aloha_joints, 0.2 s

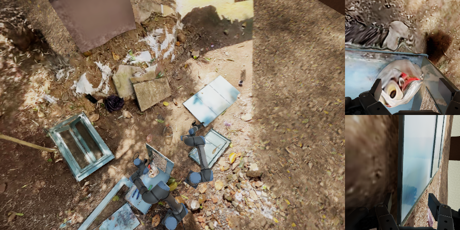R joints -140 -184 -61 21 42 -55, 247 -1066 34, -27 -85 -46, -14 -44 89, 60. L joints -105 -132 -88 -54 83 -20, 596 -80 262, -11 -10 -99, 9 -99 9, 87. Camera 129 15 2518, 22 -35 -91, -85 -53 0
[-1.831, -2.308, -1.538, -0.950, 1.451, -0.356, 0.99, -2.450, -3.216, -1.059, 0.365, 0.729, -0.959, 0.68]

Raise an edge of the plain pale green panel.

[-1.831, -2.308, -1.538, -0.950, 1.451, -0.356, 1.00, -2.461, -3.232, -1.024, 0.352, 0.737, -0.969, 0.69]
